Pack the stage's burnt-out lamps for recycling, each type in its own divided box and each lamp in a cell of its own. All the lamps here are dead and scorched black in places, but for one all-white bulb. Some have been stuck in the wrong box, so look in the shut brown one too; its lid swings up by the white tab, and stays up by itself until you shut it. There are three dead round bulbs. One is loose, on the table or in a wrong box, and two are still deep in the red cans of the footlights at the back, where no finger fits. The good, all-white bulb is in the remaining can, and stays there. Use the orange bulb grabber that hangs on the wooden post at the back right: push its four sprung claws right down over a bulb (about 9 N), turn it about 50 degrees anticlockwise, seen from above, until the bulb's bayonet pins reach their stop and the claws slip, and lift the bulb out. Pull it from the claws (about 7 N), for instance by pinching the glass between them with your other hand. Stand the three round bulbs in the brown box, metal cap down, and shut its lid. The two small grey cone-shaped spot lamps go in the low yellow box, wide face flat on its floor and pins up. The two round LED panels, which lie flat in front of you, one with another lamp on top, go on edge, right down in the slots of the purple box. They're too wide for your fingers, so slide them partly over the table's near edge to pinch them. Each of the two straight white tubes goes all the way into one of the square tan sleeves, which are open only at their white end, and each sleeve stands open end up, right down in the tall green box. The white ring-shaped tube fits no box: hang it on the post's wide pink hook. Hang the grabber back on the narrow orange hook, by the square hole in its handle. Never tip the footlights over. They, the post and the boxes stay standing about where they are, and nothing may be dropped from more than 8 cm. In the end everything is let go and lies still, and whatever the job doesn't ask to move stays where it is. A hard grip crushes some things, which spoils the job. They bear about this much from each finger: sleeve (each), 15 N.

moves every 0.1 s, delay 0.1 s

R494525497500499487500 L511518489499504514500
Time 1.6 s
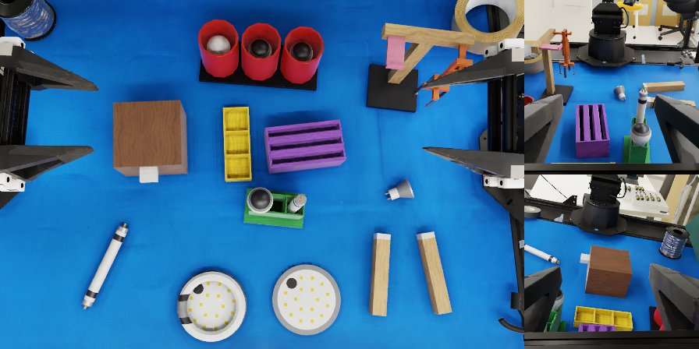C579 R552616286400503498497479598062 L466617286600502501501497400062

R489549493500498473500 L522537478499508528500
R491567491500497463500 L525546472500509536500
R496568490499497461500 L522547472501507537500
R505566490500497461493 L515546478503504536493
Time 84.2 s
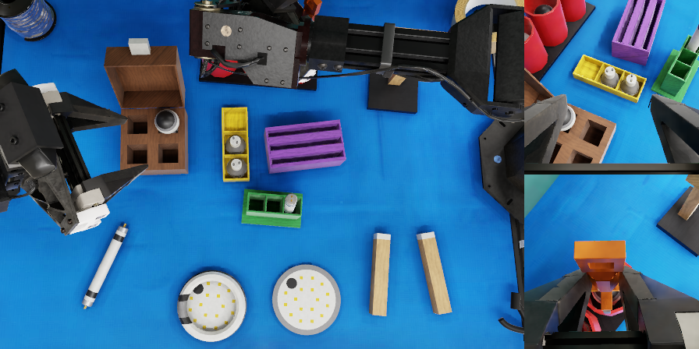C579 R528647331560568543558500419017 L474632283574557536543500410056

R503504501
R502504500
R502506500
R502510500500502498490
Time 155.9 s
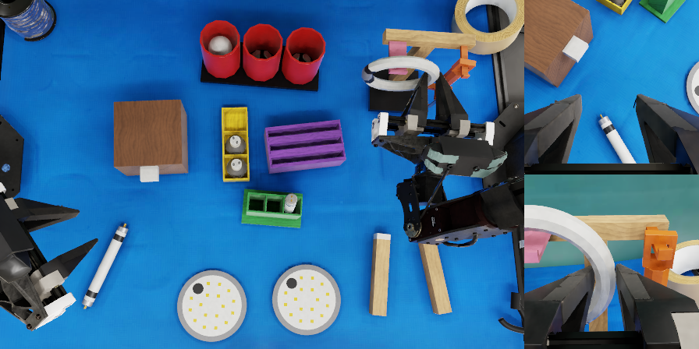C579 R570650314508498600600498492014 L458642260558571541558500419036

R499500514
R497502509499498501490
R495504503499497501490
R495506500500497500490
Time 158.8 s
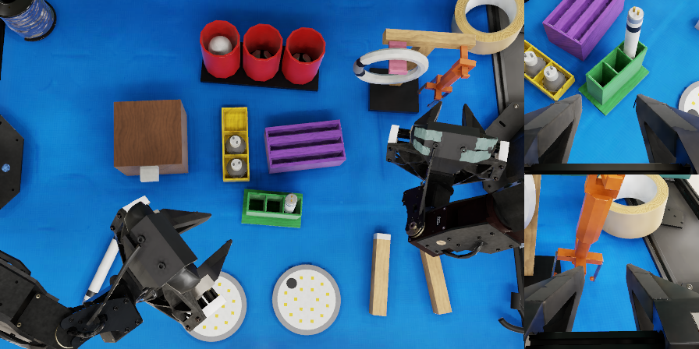C579 R586663303543541580587458474031 L506649262564558551564496424036

R527524467460519493500 L542510518500496496500
R518523459458517498500 L525502508499499496500
R511523454457516501500 L515495500499501496500
R500521449458515506505 L508491497499502497500
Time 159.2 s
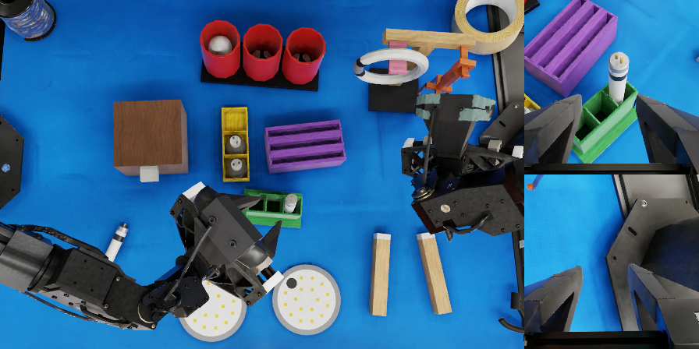C579 R593671291558567547580443484031 L514653266564556552566495425036

R492519447458515510505 L504491498
R479517447460514515505 L503491498
R471514448461515519500 L502491498
R459511453464515524500 L502491499
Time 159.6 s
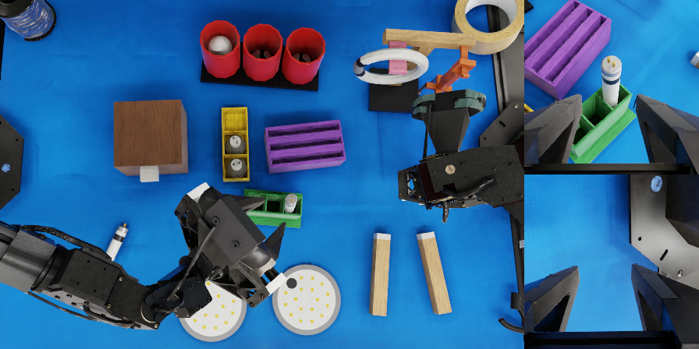C579 R588677273550587498587450500037 L515653265565556551565495424036

R451508458467515528500 L502491499
R446505469473515530500 L502492499
R444502477477515529500 L501494499
R450500487484514525505 L501494500
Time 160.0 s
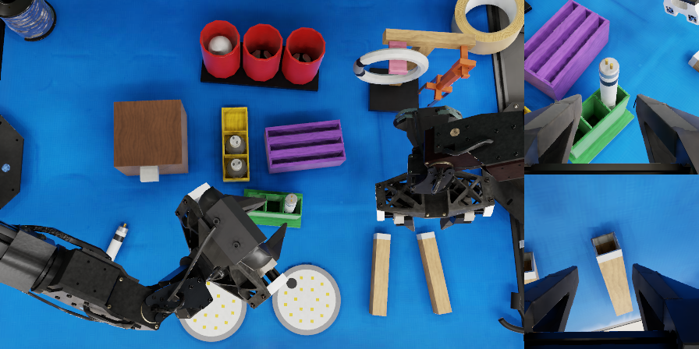C579 R571679260516590460599483501037 L515652265565556551565494424036

R457500494489513521505 L500495500
R474501498494509512500 L500496500
R488502500497506505500 L500498500
R496502501499503500500
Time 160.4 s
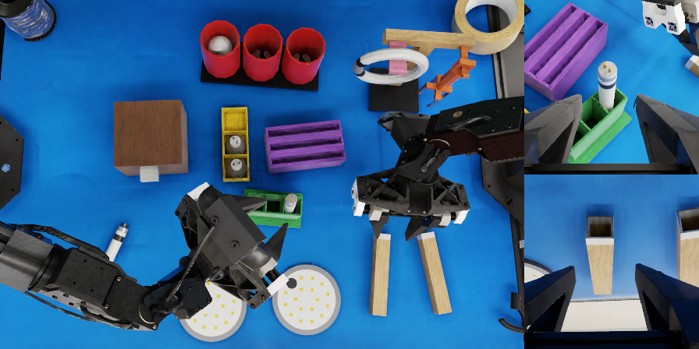C579 R561678258495586450600501492041 L515651265566555551565493424036

R498502501
R498502501
R498502502
R498502502
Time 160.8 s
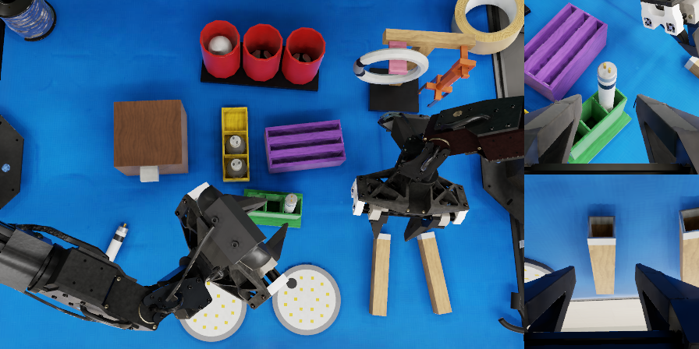C579 R561679258495586450600500491041 L515651265566555551564493424036

hold
hold
hold
hold
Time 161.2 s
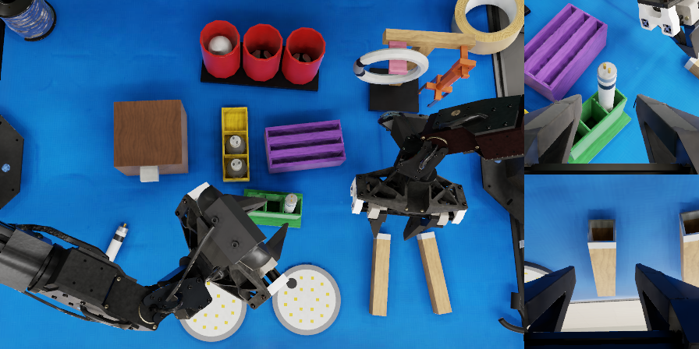C579 R561679259496586450600500491041 L515651265566555551565493424036

L503505505501499500500
L507508509501498500500
L510513512
L511516512
L510514510501499501500
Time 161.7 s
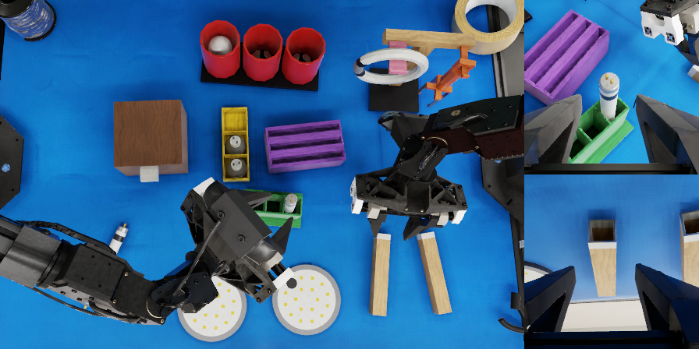C579 R561679259495586450600500490041 L518652268566554552565493424036

L507513507
L506512505
L506512505
L507512505501499501500
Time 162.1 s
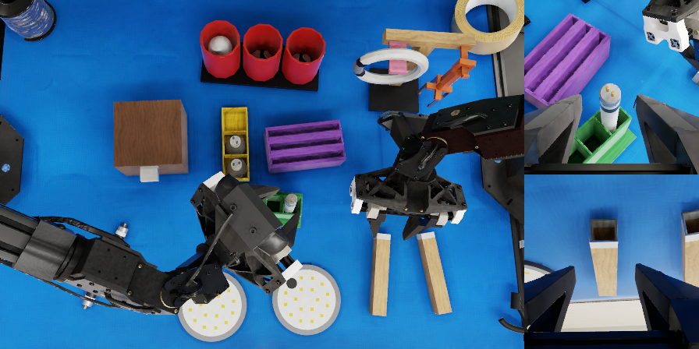C579 R561679259495586450600500490041 L520654270566554552565494424036

L507512506
L505510504501500500500
L504507502
L502507501
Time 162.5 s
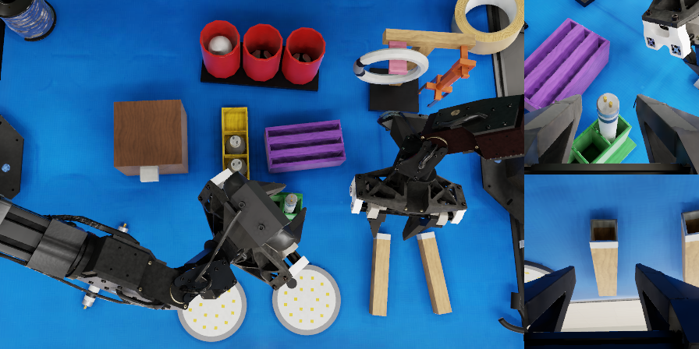C579 R561679259495586450600500490041 L522654270567553553564494424036

L500507501
L500508501
L500508501
L500508501500500501492
L500506501500500501492
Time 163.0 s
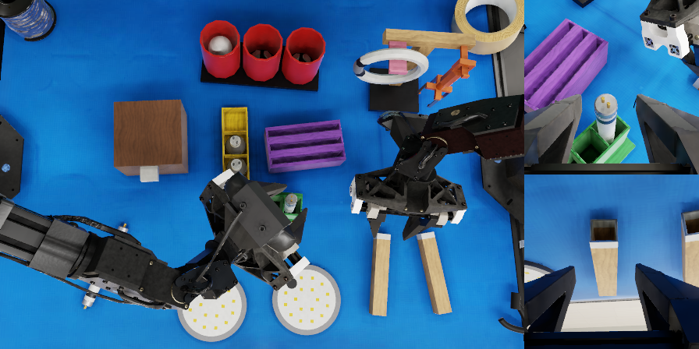C579 R561679259495586450600500490041 L522655270567553552564495424031

L500504502500499501484
L500503501500499501484
L499501501500500500485
L500499500500500500490
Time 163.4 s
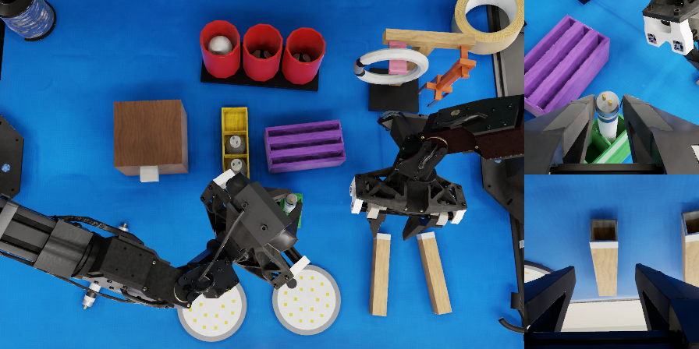C579 R561679259495586450600500490041 L522656271566554553565495424014

L500499500500500500492
L500499500500500500494
L500499500500500500494
hold
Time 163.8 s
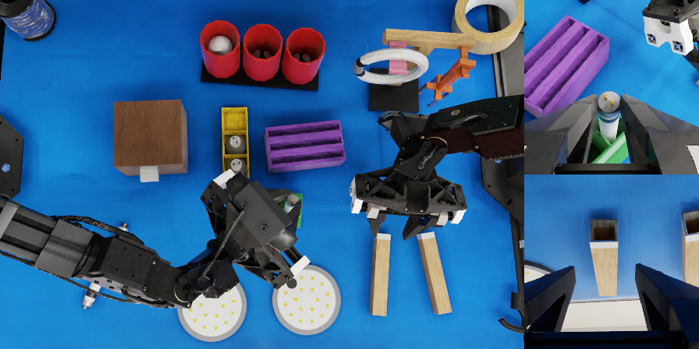C579 R561679259495586450600500490041 L522656271566554553565495424014

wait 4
L501490499499500499490
L502481499499500497490
L503473499499500497490
L502467499499500497490
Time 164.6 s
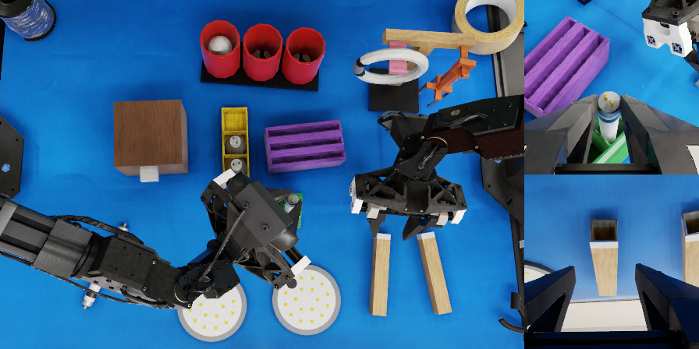C579 R561679259495586450600500490041 L522654270566553553565495424014

L502466499
L501466500
L501464499498500497490
L501462500498500497490
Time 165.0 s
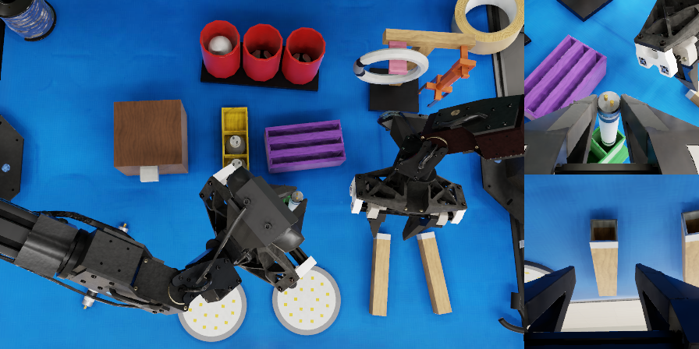C579 R561679259495586450600500490041 L523645270566553553565495424014

L484462500499501500490
L466462501501502503490
L443481500501504503490
L428505496501506504490
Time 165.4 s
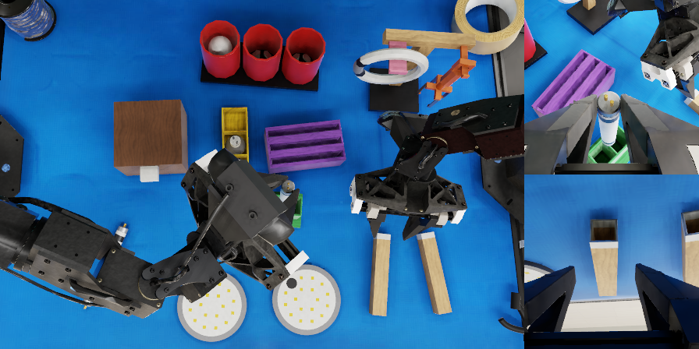C579 R561679259495586450600500490041 L514633272565554553564497423014

L431527494500506504490
L440537495500505503490
L455538498502505504490
L466534499504505505490
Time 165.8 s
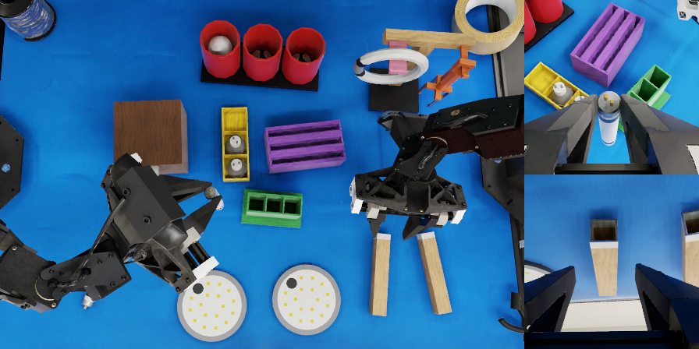C579 R561679259495586450600500490041 L491644270566557549560500420014

L481521500502503502490
L492510499500501499490
L497504498
L498504499
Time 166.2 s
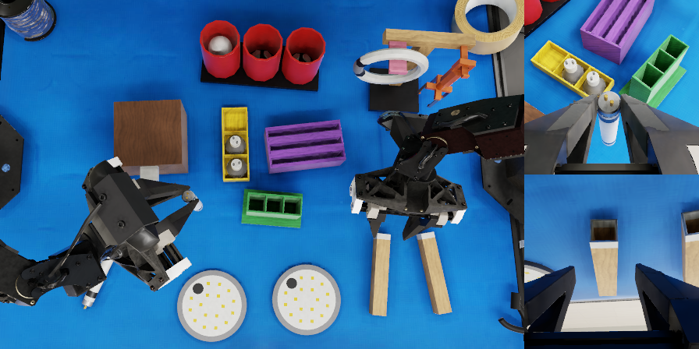C579 R561679259495586450600500490041 L489647270567557548559499419014

L497504498
L497505499
L497504499
L497504499
L498503498
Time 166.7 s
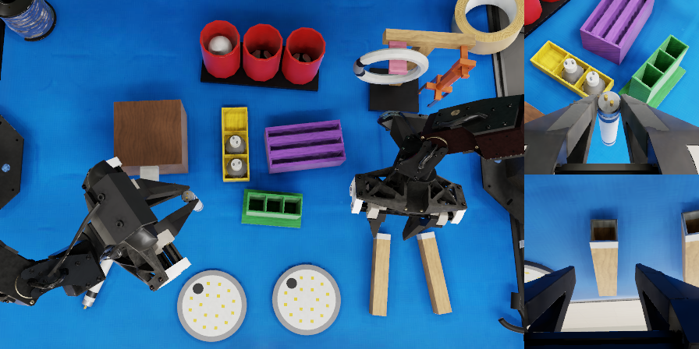C579 R561679259495586450600500490041 L488647270567557548559500419014

L499502499
hold
hold
hold
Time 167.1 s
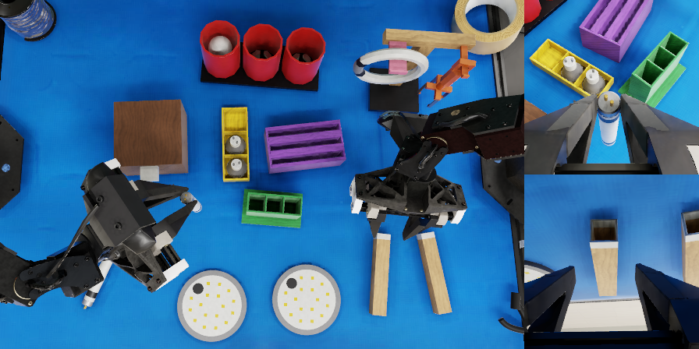C579 R560679258495586450600500490041 L488647270567557548558500419014

hold
R500507497498500500500
R499513495497500501500
R500516494496501500500
R503516495496501499500
R504515495497500499500
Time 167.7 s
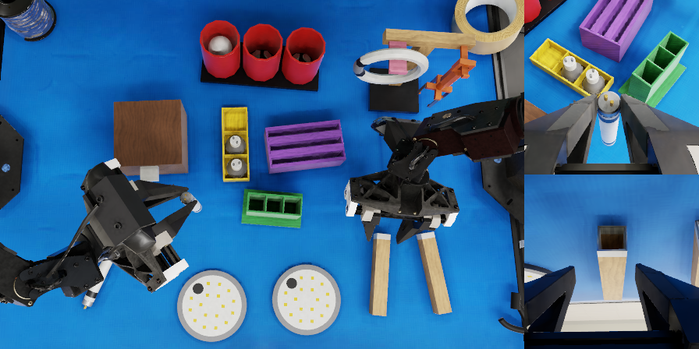C579 R559683257494584446600501490041 L488647270567557548558500419014

R505512496497501499500
R505509498
R505508498
R505509498498500499500
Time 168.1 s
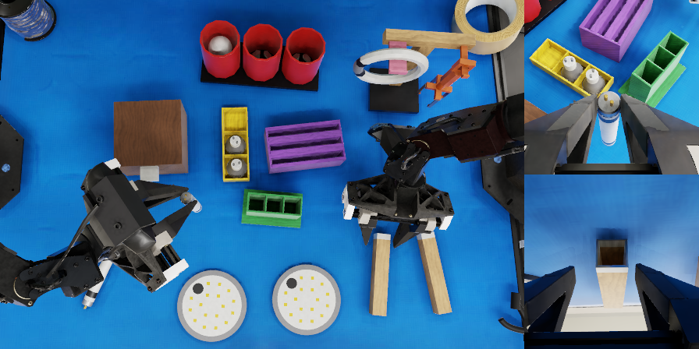C579 R559686256493583444599501490041 L488647270567557548558500419014

R505510497
R506509497498500498500
R506507498
R506504499
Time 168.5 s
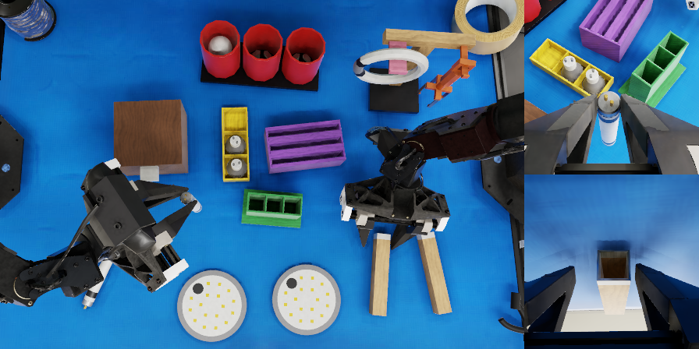C579 R559688255493582443599501489041 L488647270567557548558500419014

R505502500
R505502500
R505502500
R506502499
R504501500499500499495
R503501500499500500495
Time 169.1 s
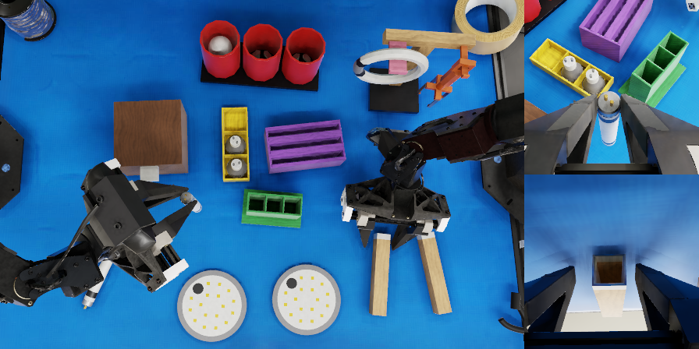C579 R560689255494582442599500490039 L488647270567557548558500419014

R502500500500500500492
R501500500500500500492
R501500500500500500492
R500500500500500500492
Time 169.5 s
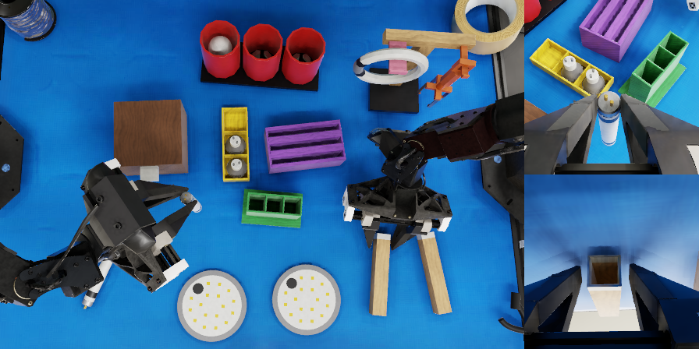C579 R560689255494581442599500490029 L488647270567557548558500419014

R500500500500500500492
R499500501501500500492
R500500500500500500492
R499500500500500500492
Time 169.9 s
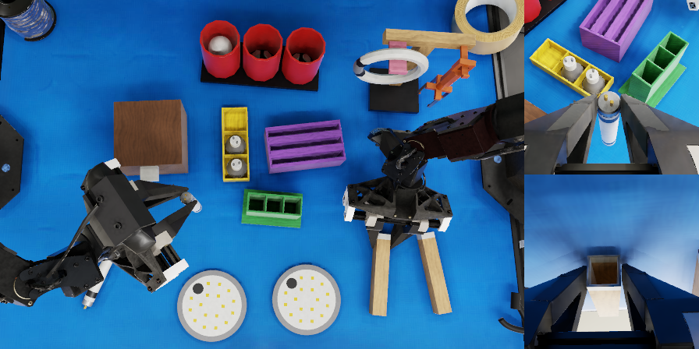C579 R560689255494581442599500490022 L488647270567557548558500419014

R499500500500500500493
R499500500500500500495
R499500500500500501506
hold
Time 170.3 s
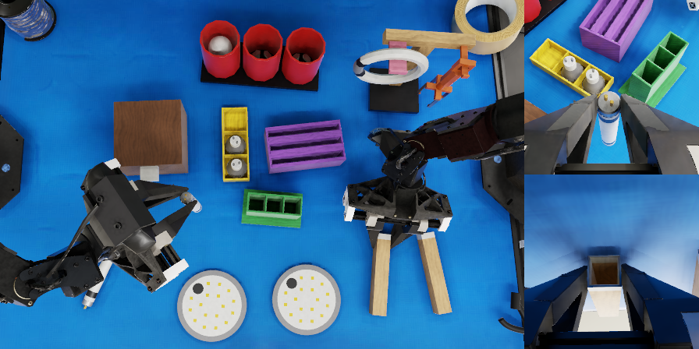C579 R560689255494581442599500490021 L488647270567557548558500419014

hold
hold
hold
hold
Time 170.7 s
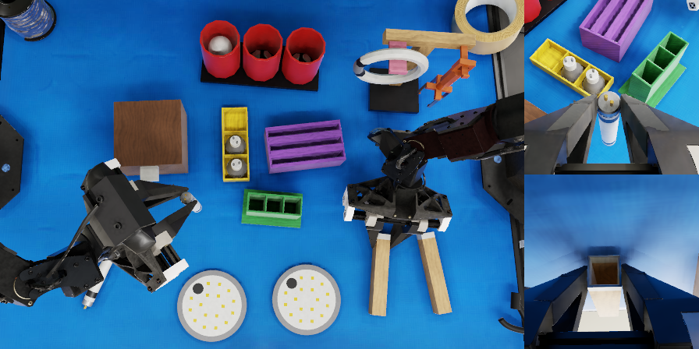C579 R560689255494581442599500490021 L488647270567557548558500419014

R496488500500500502500
R492476500500500505500
R491459507507492508500
R491447513515484509500
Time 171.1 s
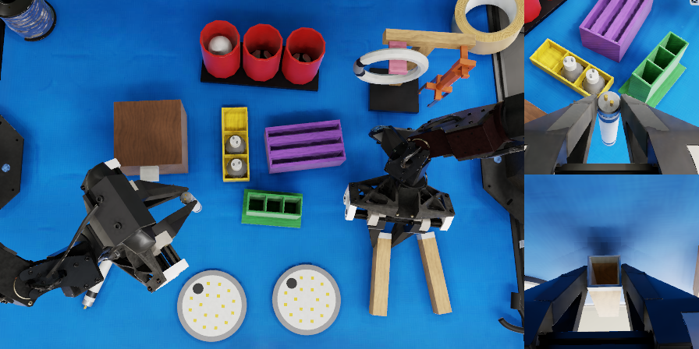C579 R559683256492583444600504492021 L488647270567557548558500419014

R481448521522476515500
R473455524527471521500
R463459526529470524500
R457457526529471526500
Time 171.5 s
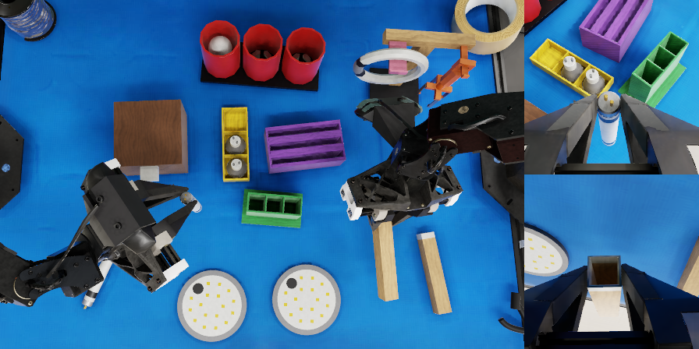C579 R550667266485594470592524530021 L488647270567557548558500419014

R452454523529471526500
R449452520529470527500
R446449516529471528500
R445447512529472529500
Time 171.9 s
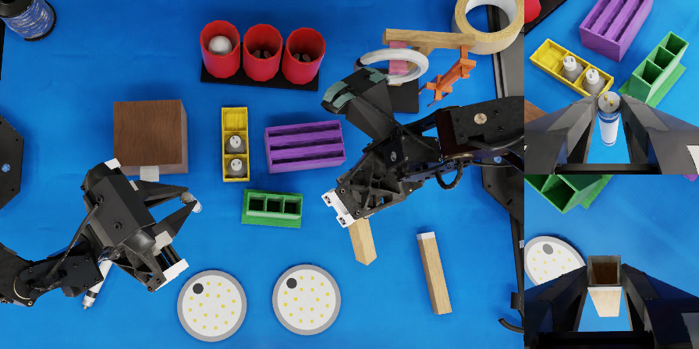C579 R534654273463593493566531569021 L488647270567557548558500419014

R446444506529472530500
R447442502529472530500
R449442495529473530500
R452444490530474530500
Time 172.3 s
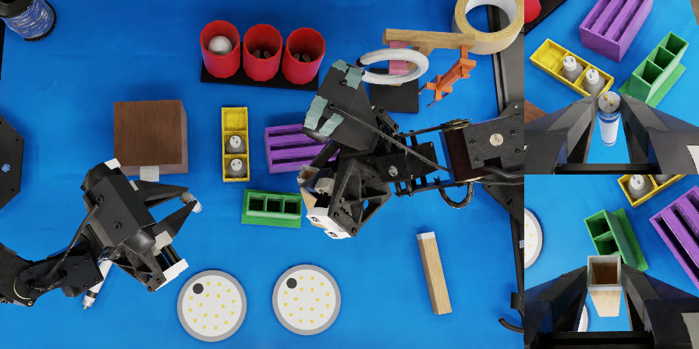C579 R519640275439579505535521591021 L488647270567557548558500419014

R461465487526477527500
R469487486521481523500
R484512490513488511500
R497526494508493502500
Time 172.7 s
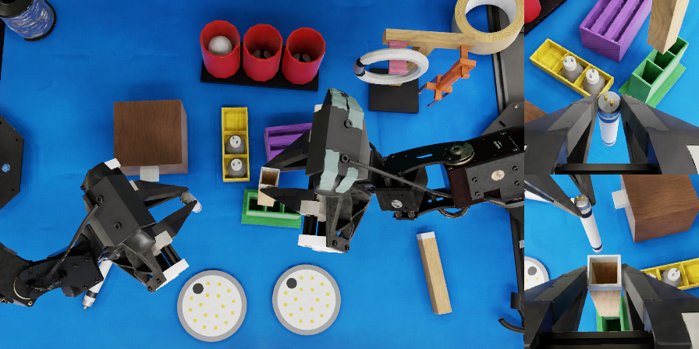C579 R509635272419558507511503599021 L488647270567557548558500419014

R500526496504497499500
R499521496
R496508494500498503500
R495498494500498505500
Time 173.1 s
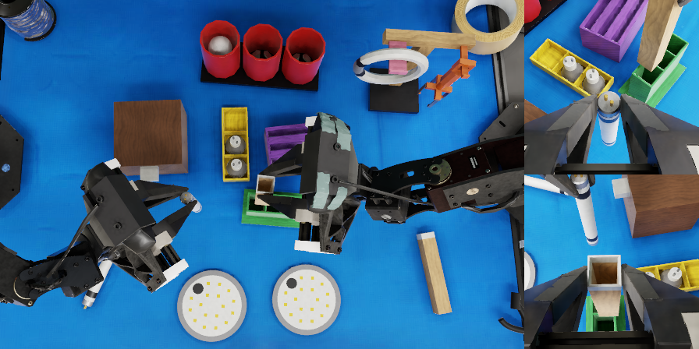C579 R509643272419559508510501600021 L488648270567557548558500419014

R495494495500498504500
R497495495501498502500
R498497496
R499496496
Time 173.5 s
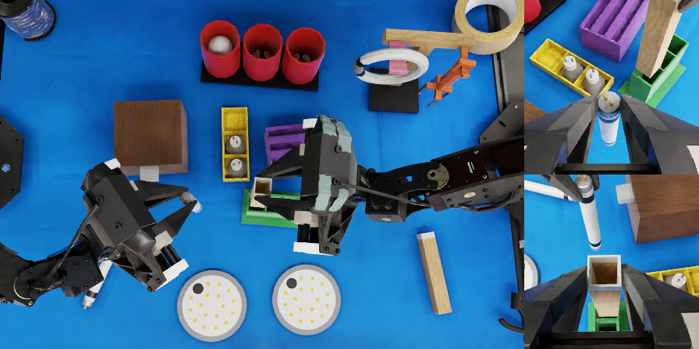C579 R508643271418557507508501600021 L488648270567557548558500419014

R499496496
R499496496
R499496497
R498496499
R498496500
R499497500
R499497499
R499497500
R499497499
R499497500
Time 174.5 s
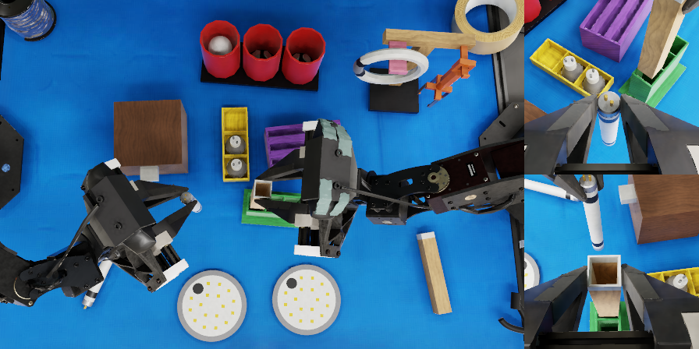C579 R508643270418556506508500600021 L488648270567557548558500419014

hold
hold
hold
hold
